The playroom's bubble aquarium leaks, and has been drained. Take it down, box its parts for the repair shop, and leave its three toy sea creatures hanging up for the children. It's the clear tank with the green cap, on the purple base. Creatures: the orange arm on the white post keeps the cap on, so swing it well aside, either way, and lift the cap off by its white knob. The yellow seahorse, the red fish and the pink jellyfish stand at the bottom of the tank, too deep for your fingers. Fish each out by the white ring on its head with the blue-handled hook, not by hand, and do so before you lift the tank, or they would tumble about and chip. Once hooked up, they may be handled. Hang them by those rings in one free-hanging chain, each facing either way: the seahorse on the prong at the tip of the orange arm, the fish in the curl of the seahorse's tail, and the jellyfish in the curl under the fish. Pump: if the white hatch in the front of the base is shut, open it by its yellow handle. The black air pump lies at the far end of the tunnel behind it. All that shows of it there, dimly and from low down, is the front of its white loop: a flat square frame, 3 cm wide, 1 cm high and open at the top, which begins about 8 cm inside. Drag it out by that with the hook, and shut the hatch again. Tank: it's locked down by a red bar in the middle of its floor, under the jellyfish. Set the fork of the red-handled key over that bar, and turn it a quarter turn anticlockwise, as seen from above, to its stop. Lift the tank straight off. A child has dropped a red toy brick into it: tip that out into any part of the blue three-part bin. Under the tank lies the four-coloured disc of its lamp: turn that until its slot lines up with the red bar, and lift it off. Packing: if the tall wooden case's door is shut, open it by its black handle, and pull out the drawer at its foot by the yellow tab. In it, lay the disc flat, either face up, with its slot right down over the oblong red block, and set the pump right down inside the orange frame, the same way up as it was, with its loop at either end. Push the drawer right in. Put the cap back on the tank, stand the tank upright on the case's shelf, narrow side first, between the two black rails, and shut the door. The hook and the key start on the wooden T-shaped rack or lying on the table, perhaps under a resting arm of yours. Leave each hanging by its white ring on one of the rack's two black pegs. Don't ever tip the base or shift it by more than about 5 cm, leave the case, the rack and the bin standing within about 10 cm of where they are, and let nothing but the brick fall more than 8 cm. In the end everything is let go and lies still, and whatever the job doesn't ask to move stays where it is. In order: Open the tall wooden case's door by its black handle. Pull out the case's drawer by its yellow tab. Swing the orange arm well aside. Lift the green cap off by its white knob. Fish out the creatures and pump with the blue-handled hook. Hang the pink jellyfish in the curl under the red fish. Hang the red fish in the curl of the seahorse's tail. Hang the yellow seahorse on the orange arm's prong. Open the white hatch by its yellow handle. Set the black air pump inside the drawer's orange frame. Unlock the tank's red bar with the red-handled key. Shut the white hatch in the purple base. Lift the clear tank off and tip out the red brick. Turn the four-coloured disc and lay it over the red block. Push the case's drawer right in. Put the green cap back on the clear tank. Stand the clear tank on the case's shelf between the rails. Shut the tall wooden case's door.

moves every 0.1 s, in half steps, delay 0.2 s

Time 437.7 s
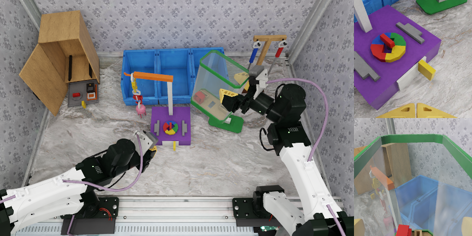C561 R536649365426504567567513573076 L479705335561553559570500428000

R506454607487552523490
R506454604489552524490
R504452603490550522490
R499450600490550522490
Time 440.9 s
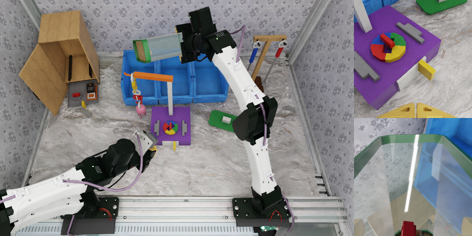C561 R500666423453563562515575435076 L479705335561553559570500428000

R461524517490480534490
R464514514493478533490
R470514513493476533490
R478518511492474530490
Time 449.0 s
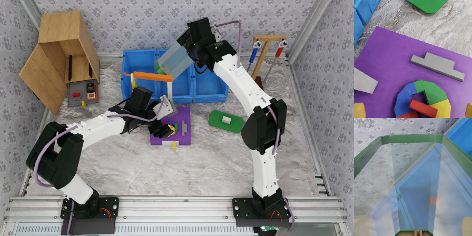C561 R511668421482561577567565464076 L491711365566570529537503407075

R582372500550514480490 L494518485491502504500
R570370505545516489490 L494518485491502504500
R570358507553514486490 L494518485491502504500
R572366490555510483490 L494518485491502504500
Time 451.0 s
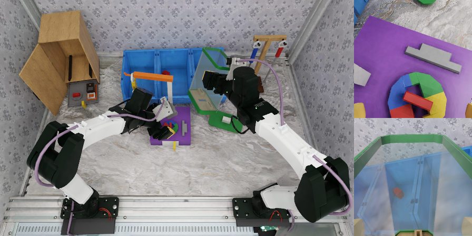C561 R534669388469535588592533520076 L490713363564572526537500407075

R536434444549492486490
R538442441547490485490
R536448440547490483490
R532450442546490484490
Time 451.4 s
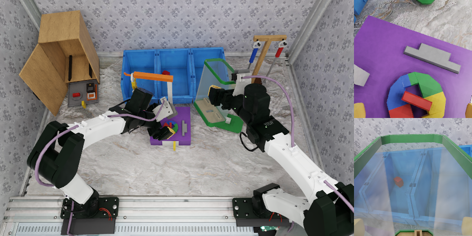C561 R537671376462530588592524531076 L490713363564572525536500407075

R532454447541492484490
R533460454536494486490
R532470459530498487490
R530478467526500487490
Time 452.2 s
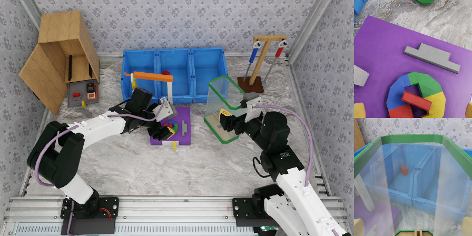C561 R544675359453522585588508547076 L490713363564572525536500407075

R524454498525510496490
R520450505524510498490
R517446510523512499490
R516442512523512499490
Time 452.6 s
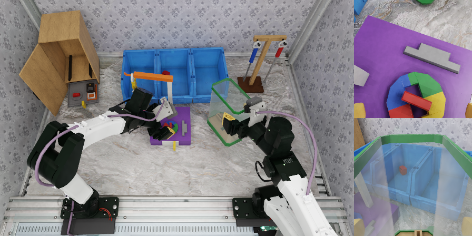C561 R546675357453520586588506547076 L490713363564572525536500407075

R519442511523514499490
R519442511523514499490
R519442511523514499490
R519442511523514499490
R521442512523514499490
R519444511523512499490
R517444510523512499490
R517444510523512499490
R517444510523512499490
R517444510523512499490
R517444510523512499490
R517444510523512499490
R517444510523512499490
R500500500500500500490
R500500500
hold
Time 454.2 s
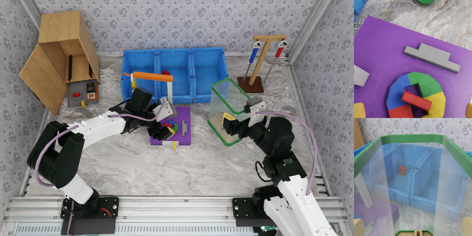C561 R546675357453520586588505547076 L490713363564572525536500407075

hold
hold
hold
hold
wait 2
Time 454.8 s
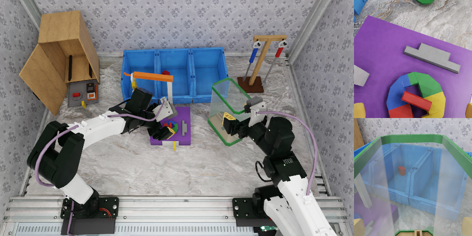C561 R546674357453520586588505547076 L490713363564572525536500407075

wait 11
R509476505512506500490
R516454509521512500490
R517452510521512500490
R516440509525512500490
R514428508529512502490 L498502499501500498500
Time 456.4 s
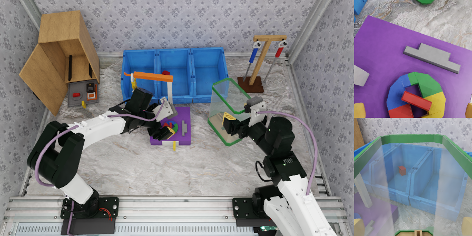C561 R546674357453520586588505547076 L490713363564572525536500407075

R513420505530512501490
R510416503531510502490 L497502496
R509424500530508501490
R505448498522504501490 L500496500
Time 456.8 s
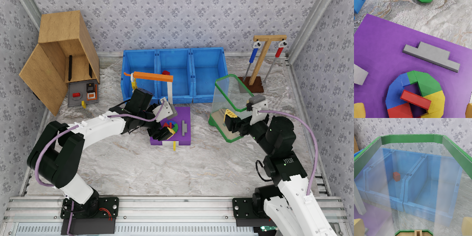C561 R548671358457516589590503543076 L490714362564572525536500407075

R501466498513502501490 L503494504
R499478497509502500490 L503492504
R499484497507500499490 L503492504
R499490497504500500490 L503492504
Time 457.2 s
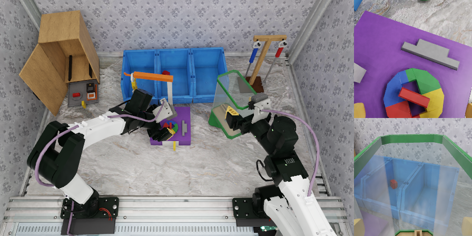C561 R548668358458512590591501542076 L490714362564573524536499407075

R497496498 L503492504
R497498498503500499490 L503492504
L503492504
L503492504
L503492504
L502494505
L502494505
L501494503
L501496503
L499496502
L499496502
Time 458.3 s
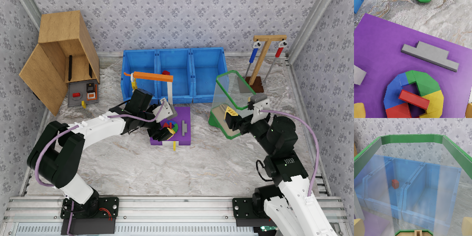C561 R548668358457512589590501543076 L490714362565572525536500407075

L499496502
L499496502
L499496502
L499496502
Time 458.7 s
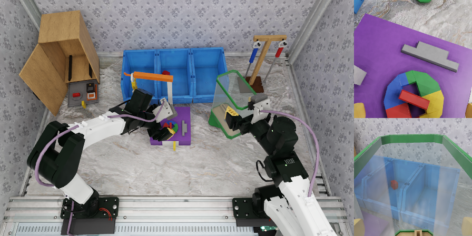C561 R548667358458512590591500542076 L490714362565572525536500407075

L499496502
hold
hold
hold
hold
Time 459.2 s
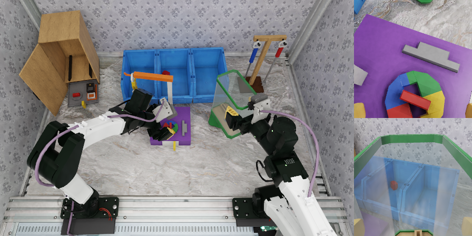C561 R548667358458511590591500542076 L490714363565572525536500407075

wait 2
L507502499502510501500
L514506499503518499500
L515514502500520500500
L515520506499520502500
L514528508498518503500
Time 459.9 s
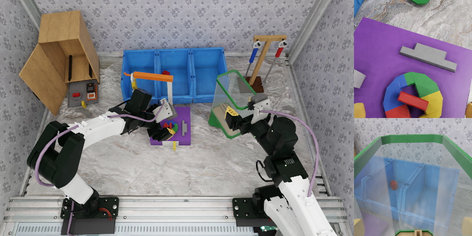C561 R548667358458511590591500542076 L491714362566571523532501405075

L512530507495518504500
L510530503494516506500
L510528503494516506500
L507528499493514505500
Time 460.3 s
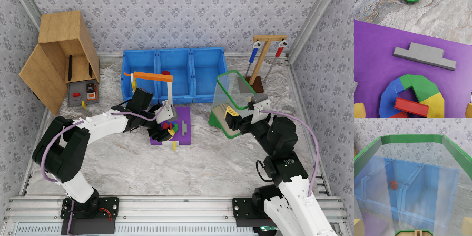C561 R548667358458511590591500542076 L492717362568571518524502403075

L506528501492510507500
L505530503490508506500
L505528503490508506500
L503526499492504507500
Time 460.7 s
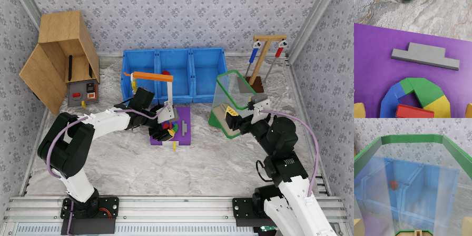C561 R548667358458511590591500542076 L493719363568572515519503402075

L501522498493500508500
L502518497494500506500
L502518497494500506500
L501518498494500506500
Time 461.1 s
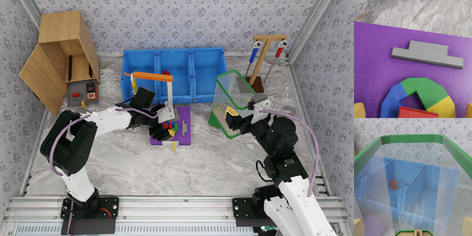C561 R548667358458511590591500542076 L493720364568572514517503402075

L501518498494500506500
L501518498494500506500
L502518497494500506500
L502518497494500506500
L501518498494500506500
L500518500494498506500
L500518500494498506500
L498518499494498506500
L497518501494498506500
L497518501494498506500
L501524498492500507495
L505530496491502509495
L506534494490504510500
L505528496492502509500
L503510499497502505500
L501498498499500502500
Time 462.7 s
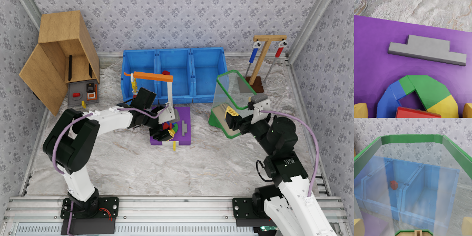C561 R548667358458511590591500542076 L493723364567573512517501401071

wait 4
L501500498499500502495
L501500498499500502495
L501500498499500502490
L501500498499500502490
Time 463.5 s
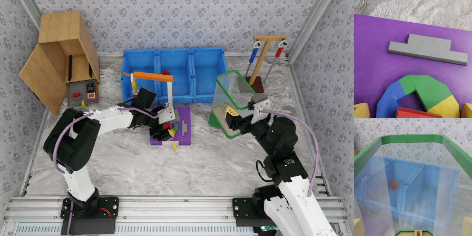C561 R548667358458511590591500542076 L493723364567574512517501401068

L501500498499500502490
L501500498499500502490
L501500498499500502495
L501500498499500502495
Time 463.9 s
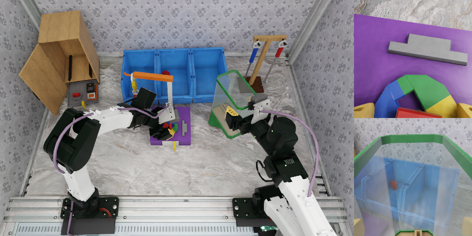C561 R548667358458511590591500542076 L493723364567574512517501401060

L501500498499500502495
L500500500499500502505
hold
hold
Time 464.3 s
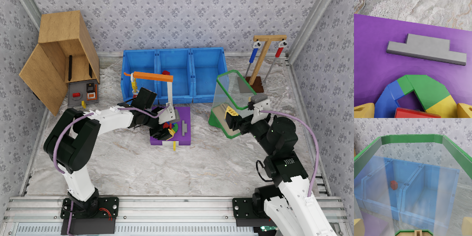C561 R548667358458511590591500542076 L493723363566574511517500401060

hold
hold
L500498512503484499500
L498496520504466500500
L496494519504454500500
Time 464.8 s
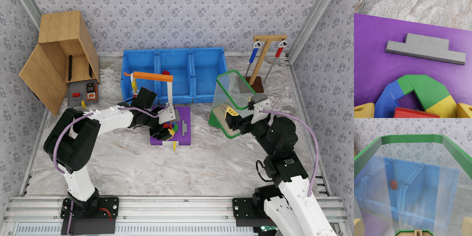C561 R548667358458511590591500542076 L493723363566574511517500401060

L492494514504450497500
L490494513503448495500
L488492516504446493500
L488494516504446493500
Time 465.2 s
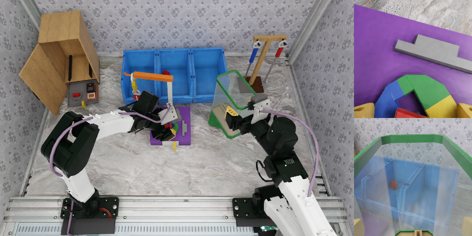C561 R548667358458511590591500542076 L493723364562576522532501405060

L488494516504446493500
L488494516504446493500
L487494515504446493500
L484494516506444494500
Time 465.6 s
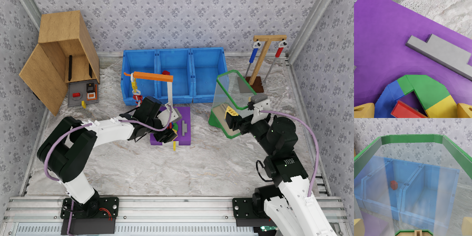C561 R548667358458511590591500542076 L493723363556576534551501414060

L482494515506444494500
L482494515507444492500
L481496514507446492500
L482496511506450494500
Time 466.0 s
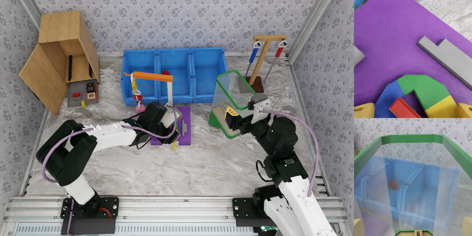C561 R548667358458511590591500542076 L493723363547576545568501427060

L486496508505454496500
L489496508503462495500
L492496507502470497500
L493496512503480495500
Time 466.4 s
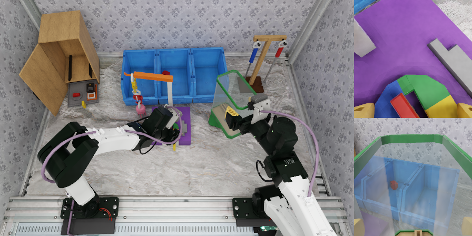C561 R548667358458511590591500542076 L493723363538575553580501441060

L495496513503486495500
L497496514502490497500
L497496514502492497500
L497496514504492497500
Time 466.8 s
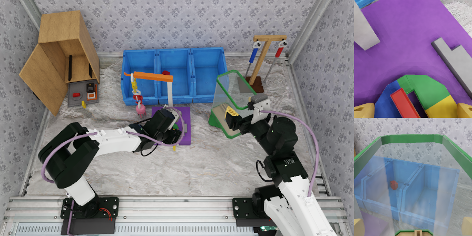C561 R548667358458511590591500542076 L493723362536576555584500446060

L497496514504492497500
L497496514505492496500
L497496514505492496500
L497496514504492497500
L497496514505492496500
L497496514505492496500
L497496514504492497500
L497496514505492496500
L497496514505492496500
L497496514505492496500
L497496514505492496500
L497496514505492496500
L496494519505490496500
L496492523506488494500
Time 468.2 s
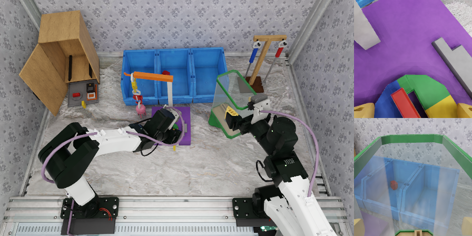C561 R548667358458511590591500542076 L493723362535576555584500446060

L498494520505490496500
L503496511504496497500
L505498503501502498500
L505498503
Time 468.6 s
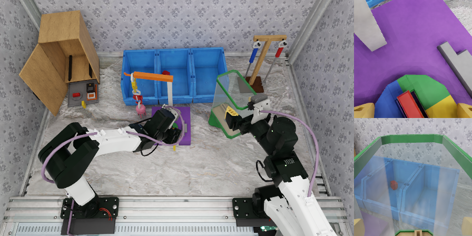C561 R548667358458511590591500542076 L492722363534575557586500449060

L505500503
L505498503
L505498503
L505500503
L505500503
L505500503
L505498503
L505500503
L505500503
L505500503
L505500503
L505498503
L505494507502502497500
L507490513506500494500
L508488511506500494500
L508486511506500494500
L504482509506500494500
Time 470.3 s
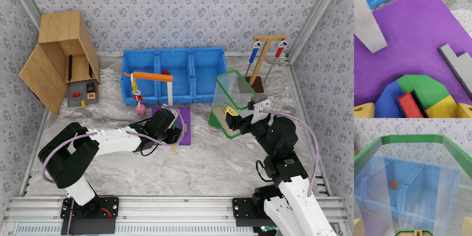C561 R548667358458511590591500542076 L493722364534574558586499449060

L504478509506500494500
L504470509507500492500
L504464509507500492500
L504456509509500491500
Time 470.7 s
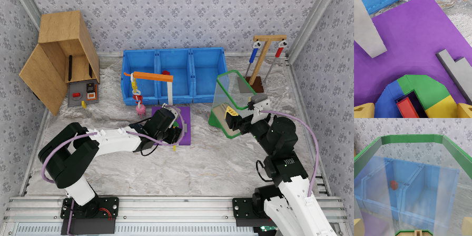C561 R548667358458511590591500542076 L493721364535573558586499449060

L504448509510500490500
L502442508511500488500
L503440506511500488500
L503450506509502489500
L503462504507502492500
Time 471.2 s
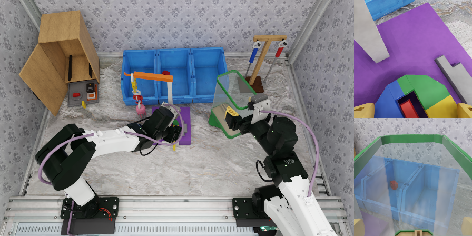C561 R548667358458511590591500542076 L493718365536571560586498450060

L503474504506502494500
L503478504503502495500
L503478504503502495500
L503478504503502495500
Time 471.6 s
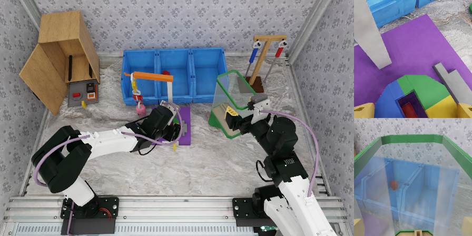C561 R548667358458511590591500542076 L493715365538569562586498450060

L501478503503502495500
L503478504503502495500
L501478503505502496500
L503480502
L503480502
L503482502
L503482502
L503482502
L503482502
L503482502
L502484501
L502488501
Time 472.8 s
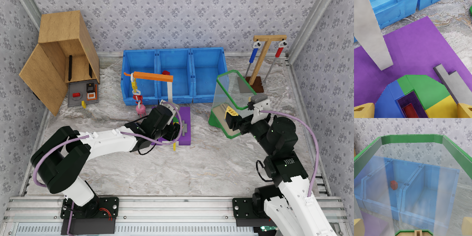C561 R548667358458511590591500542076 L493714365538569562587497450060

L502494501
hold
hold
R481506485500482500490 L473494492497488501500
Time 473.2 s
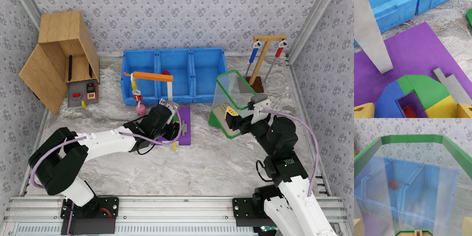C561 R548667358458511590591500542076 L493713365539567563586497450060

R459512470502466501490 L444488482496476503500
R461514471500468500490 L445492480494478503500
R457512467503462499490 L418516482492468507500
R456506464507460499490 L400546485486462508500
R459504463510462499490 L393560486484460512500
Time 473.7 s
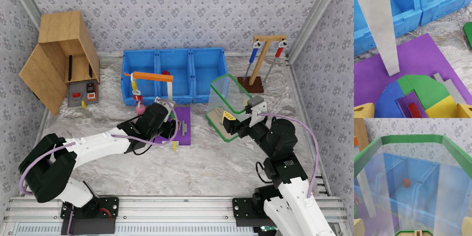C561 R544669355448512585585501552076 L491705365539564566588494453060

R455506458510458499490 L391552487486458508500
R451506456510454499490 L393542486490456506500
R459504463507460499490 L406540484490460506500
R455510461505458498490 L402540486490458506500
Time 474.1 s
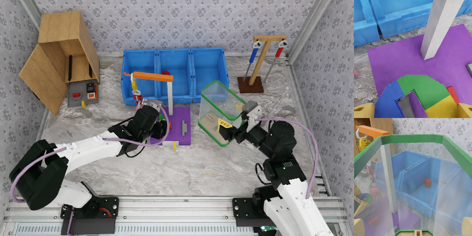C561 R538670350434510574575500567076 L478709364528566570595493468060

R449518460503456499490 L397542488490456506500
R457522467501462498490 L405542486490462506500
R455524461501458498490 L401540488490460506500
R451524456501454498490 L399538492490458506500
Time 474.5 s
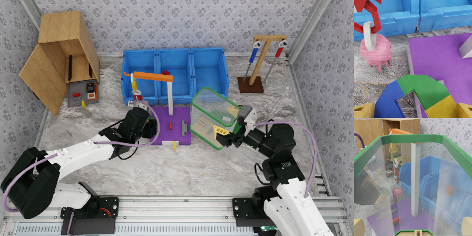C561 R532670345421506561561498579076 L466710365517566573598491485060

R460522461501462498490 L412538489489464508500
R457522455501458498490 L407540494487460507500
R457520453503456499490 L403540496487458507500
R464520462501462498490 L413540495487462507500
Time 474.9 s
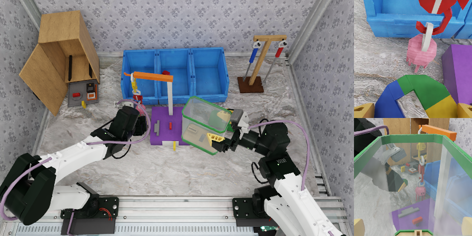C561 R525673340411506546546497589076 L455710367506566575599489501060

R463526459499460497490 L416534503489462508500
R460530457499460497490 L417530513487460507500
R463528459498462499490 L422528516487462507500
R463526459498462499490 L421526522487460507500
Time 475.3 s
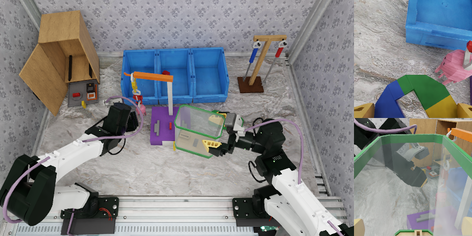C561 R520673336405505530529495595076 L444711370495567574598488518060

R464520462503462499490 L421520527490460506500
R467516465503464499490 L425522522490462506500
R470530467501466498490 L420524524487460507500
R471540470499470497490 L419528526485458506500
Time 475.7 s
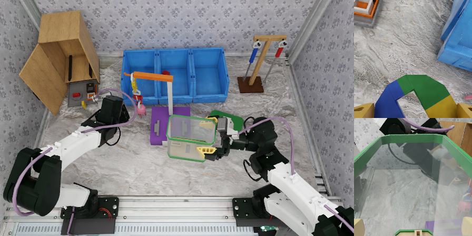C561 R513675331401504512512493599076 L433711376482568571593488535060

R475544475499474497490 L425528522485460506500
R487556479497482498490 L422530520485460506500
R497564485497490498490 L420530519484458507500
R501560487495494497490 L425530515484460507500
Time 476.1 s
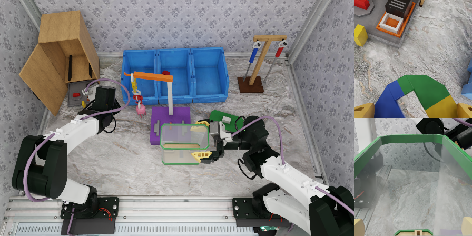C561 R509678328400503499499490600076 L423711383471569566586488550060

R500564488491494495490 L422532516483458506500
R501568489490494494490 L419534514481456505500
R501566489488494493490 L428534510483460506500
R502562488488494493490 L423536507481458505500
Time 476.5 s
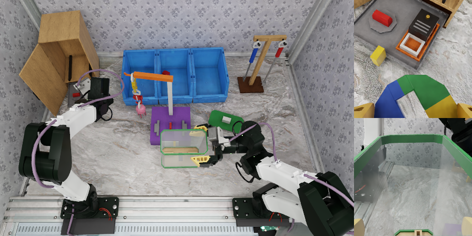C561 R508686327400503498498490599076 L413711390460570559576488564060

R502552488491494495490 L423538507478456506500
R502544488491494495490 L428536505478460506500
R504550484488494493490 L425538504478458506500
R505552482484494491490 L422540500476456505500
